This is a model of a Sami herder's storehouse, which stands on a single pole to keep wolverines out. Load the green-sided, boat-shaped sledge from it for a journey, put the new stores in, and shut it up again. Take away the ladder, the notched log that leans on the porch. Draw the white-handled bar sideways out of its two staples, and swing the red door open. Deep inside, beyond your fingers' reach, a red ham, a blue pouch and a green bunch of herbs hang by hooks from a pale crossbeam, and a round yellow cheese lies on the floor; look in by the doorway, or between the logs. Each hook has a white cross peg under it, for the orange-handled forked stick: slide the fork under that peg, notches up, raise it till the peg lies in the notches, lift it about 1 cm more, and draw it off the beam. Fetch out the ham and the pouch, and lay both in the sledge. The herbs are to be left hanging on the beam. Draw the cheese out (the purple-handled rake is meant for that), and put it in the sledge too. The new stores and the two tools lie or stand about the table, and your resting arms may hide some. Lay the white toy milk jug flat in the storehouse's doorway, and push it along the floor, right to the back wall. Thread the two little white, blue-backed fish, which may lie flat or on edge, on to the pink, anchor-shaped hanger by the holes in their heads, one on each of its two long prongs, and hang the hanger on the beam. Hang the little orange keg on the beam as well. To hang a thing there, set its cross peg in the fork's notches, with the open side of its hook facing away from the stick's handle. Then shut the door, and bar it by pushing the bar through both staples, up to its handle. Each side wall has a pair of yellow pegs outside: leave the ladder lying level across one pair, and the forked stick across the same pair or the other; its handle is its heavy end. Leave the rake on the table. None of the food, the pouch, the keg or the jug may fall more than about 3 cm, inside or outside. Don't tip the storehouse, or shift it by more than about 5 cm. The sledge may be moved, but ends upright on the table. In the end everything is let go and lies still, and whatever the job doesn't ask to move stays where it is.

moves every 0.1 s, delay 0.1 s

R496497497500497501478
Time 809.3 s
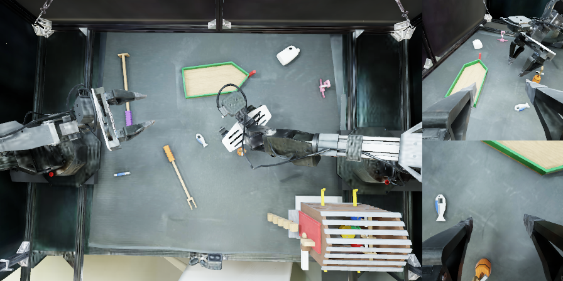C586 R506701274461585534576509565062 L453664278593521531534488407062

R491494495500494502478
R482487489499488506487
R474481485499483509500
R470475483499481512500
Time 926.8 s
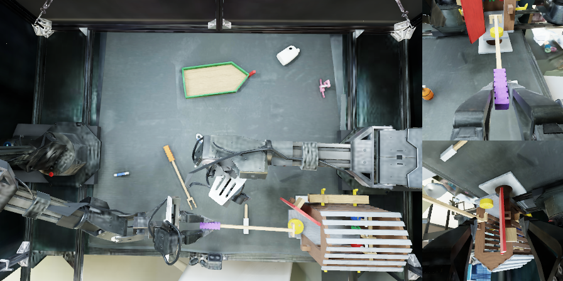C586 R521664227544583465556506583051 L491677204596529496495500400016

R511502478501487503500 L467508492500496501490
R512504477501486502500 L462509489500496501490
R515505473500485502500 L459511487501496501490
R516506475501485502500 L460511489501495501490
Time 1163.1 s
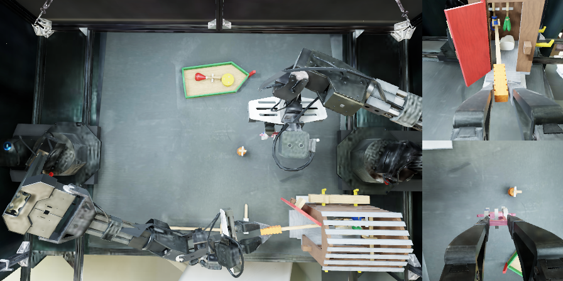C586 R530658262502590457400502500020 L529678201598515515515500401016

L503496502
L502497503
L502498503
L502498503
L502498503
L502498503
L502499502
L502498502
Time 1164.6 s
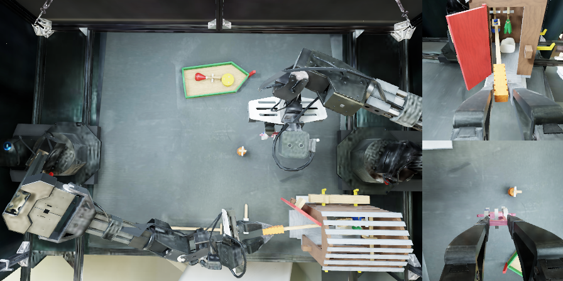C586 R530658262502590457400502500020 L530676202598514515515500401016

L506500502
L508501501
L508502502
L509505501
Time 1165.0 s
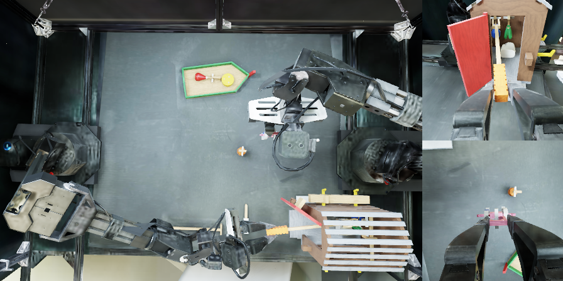C586 R530658262502590457400502500020 L532673202598513515516499401016

L509509501
L509512500
L509516501
L509516501
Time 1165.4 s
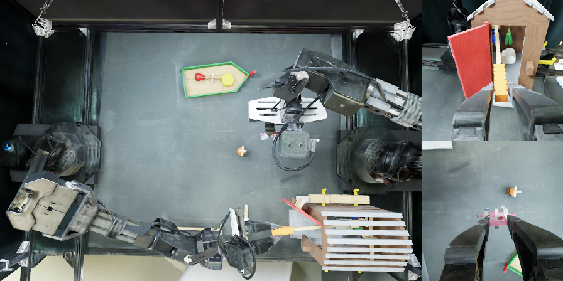C586 R530658262502590457400502500020 L535671203598513515516498401016

L509516501
L509514500
L509515500
L506515500
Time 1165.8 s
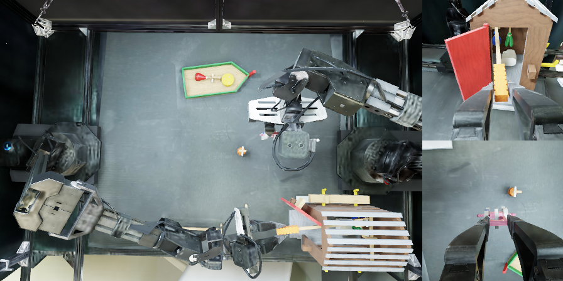C586 R530658262502590457400502500020 L538671203598513515516498401016

L503515500
L501515499
L501515499
L501515500
L501515499
L501515499
L501515499
L501515499
L501513499
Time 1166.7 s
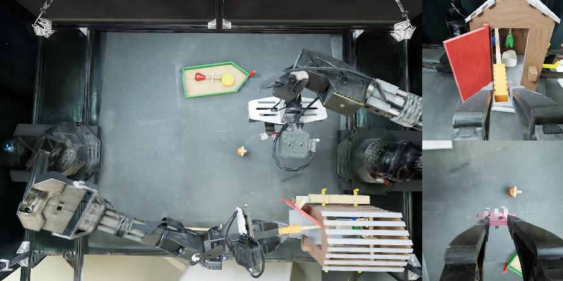C586 R530658262502590457400502500020 L539672203598513515516498401016

L500512499
L499512500
L499509499
L499509500
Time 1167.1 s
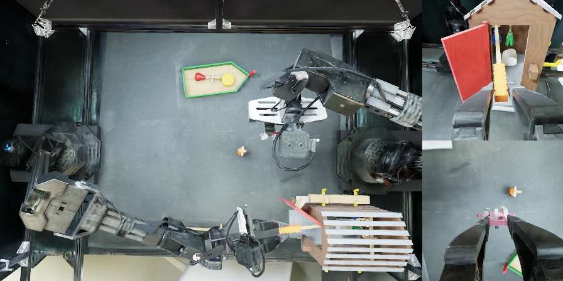C586 R530658262502590457400502500020 L539673203598513515516499401016

L499509499
L499509500
L499509499
L499509500
L499509500
L499509499
L499509500
L499509500
L499509500
L499509500
L499509500
L499509500
L499507499
L499505499
L499504499
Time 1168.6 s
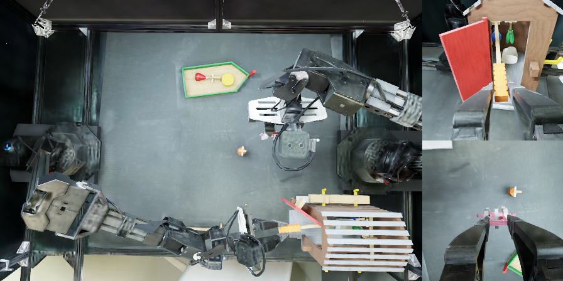C586 R530658262502590457400502500020 L539674203598514515516499401016

L499503499
L499503499
L499503499
L499503499
L499503499
L499503499
L499503499
L499502499
L499500499
L499498499
L499497499
L499496499
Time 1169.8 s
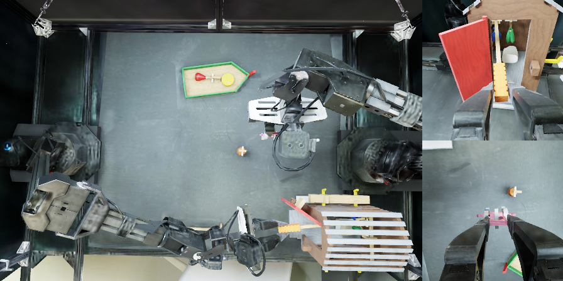C586 R530658262502590457400502500020 L539674204598514516516500401016

L499496499
L499496499
L499496499
L499496499
L499497499
L499496499
L499495498
L499496499
L499495499
L499496499
L499495499
L499496499
L499496499
L499495499
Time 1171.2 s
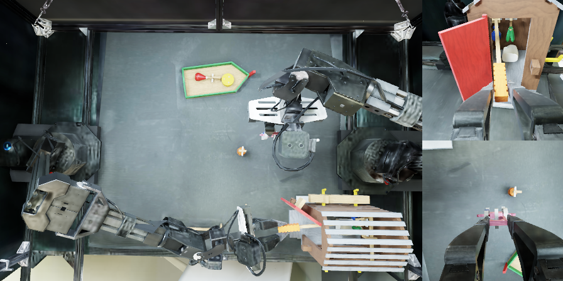C586 R530658262502590457400502500020 L539675204598515515516500401016

L499496499
L499495499
L499495499
L499495499
L499496499
L499495499
L499496499
L499495499
L500495500
L499495499
L499496499
L499495499
L499496499
L499495499
L499495499
L500495500
L499495499
L499496499
L499495499
L500495500
L499493500499500498490
L499490499
L498492500
L496492500
L494491500
L494490500
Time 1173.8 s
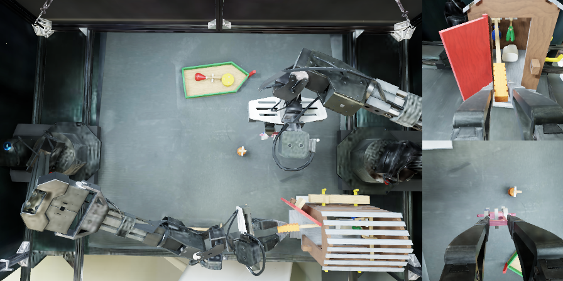C586 R530658262502590457400502500020 L539675204598515515516500401016

L493491499500501499490
L493490498
L495491497
L497491497
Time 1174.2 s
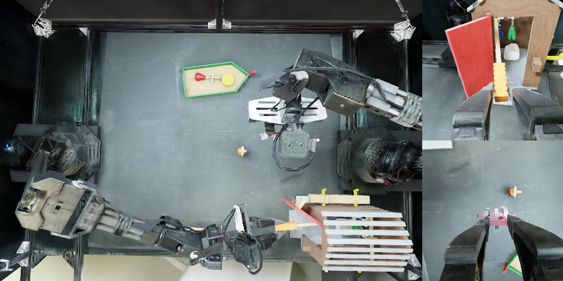C586 R530658262502590457400502500020 L537675205598515516516500401016

L498492497
L498491496
L498491497
L498492497
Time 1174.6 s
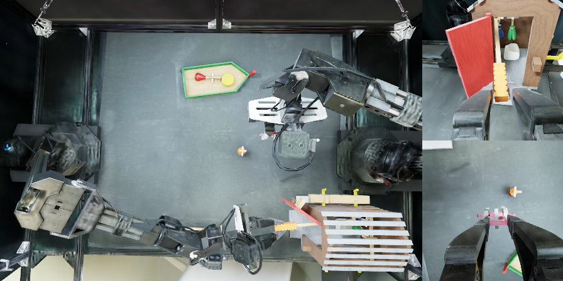C586 R530658262502590457400502500020 L537675205598515515516500401016

L498492497
L498492497
L498492496
L498493497
L499494498
L499494499
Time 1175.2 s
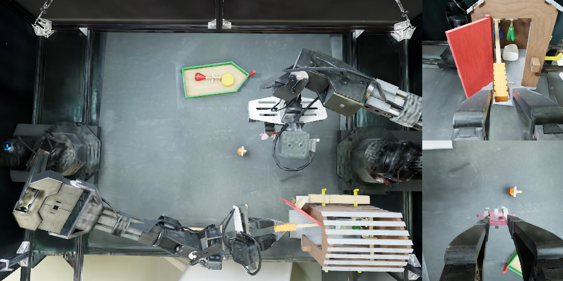C586 R530658262502590457400502500020 L537674204598515515515500401016

L500494499
L499494498
L500495499
L500494498
L500494499
L500494499
L500494499
L500494499
L499494498
L500494499
L500495499
L500496499
L500497499
L499496498
L498497498
L496498498
L495498498
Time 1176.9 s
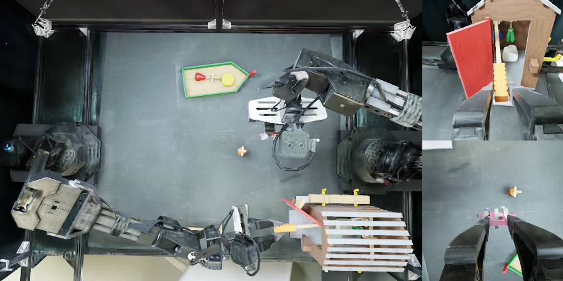C586 R530658262502590457400502500020 L536673204598515515515500401016

L493502499
L493505501
L493507501
L493507501
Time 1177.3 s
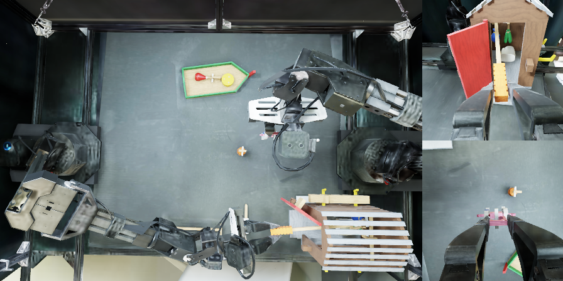C586 R530658262502590457400502500020 L534672203598513514514499401016

L493509501
L493510501
L492511501
L493510502
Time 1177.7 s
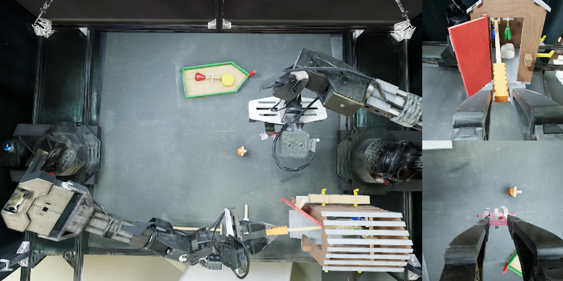C586 R530658262502590457400502500020 L532673202598513514514499401016

L495508501
L496508501
L495508502
L495510501
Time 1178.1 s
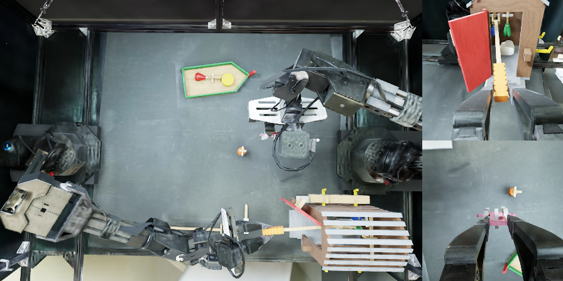C586 R530658262502590457400502500020 L529675202598513514514499401016

L495510502
L494509501
L495508501
L497508502
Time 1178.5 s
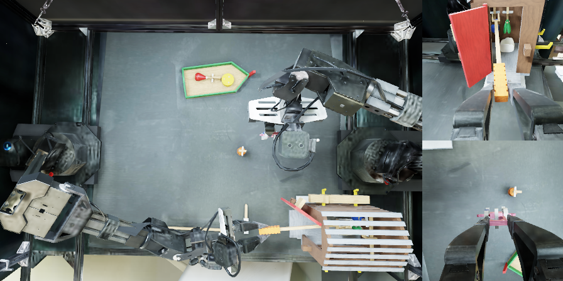C586 R530658262502590457400502500020 L528676202598513514515499401016

L499506502
L500506502
L500505503
L500505503
L500506503
L500506502
L500506503
L500506502
L500506502
L500505503
L500505502
L500506502
L500506502
L500506502
L500505502
L500505502
L500504502
L500504502
L501504502
L501503501
